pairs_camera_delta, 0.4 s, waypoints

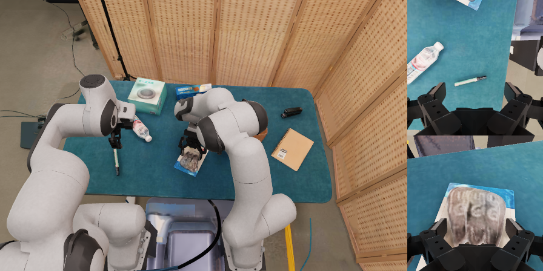R -66 112 1269, -21 94 28, -96 -25 11, 85. L -330 5 981, -4 49 87, 3 87 -49, 85. Camera 1174, 3 -49 -87

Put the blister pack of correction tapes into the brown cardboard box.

R: position x=+0 y=+0 z=-2 rotation rx=-0.4 ry=-0.4 rz=-0.2 grip=-51
